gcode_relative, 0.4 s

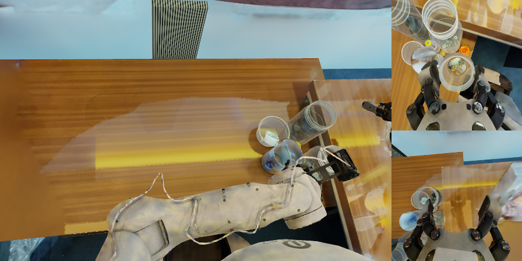R 467 -447 260, 71 0 -70, 0 -100 0, 111. L 262 -230 179, 22 -61 -76, -94 -35 0, 77. Camera 153 186 873, 35 -15 -93, -5 -99 14

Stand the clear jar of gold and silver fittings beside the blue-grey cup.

T1 G91 G1 X0.0 Y0.0 Z0.0 A0.0 B0.0 C0.0 S112.3
T2 G91 G1 X0.2 Y-1.0 Z-3.9 A0.0 B0.0 C0.0 S52.8
